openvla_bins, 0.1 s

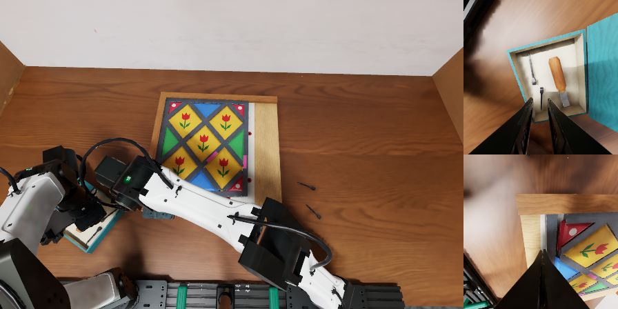R -167 117 659, -3 26 97, 4 -96 26, 0. L -369 168 678, -12 52 85, -70 -65 30, 20. Camera 751, 2 -43 -90

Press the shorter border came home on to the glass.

128 126 129 128 128 128 2 128 128 128 128 128 128 57
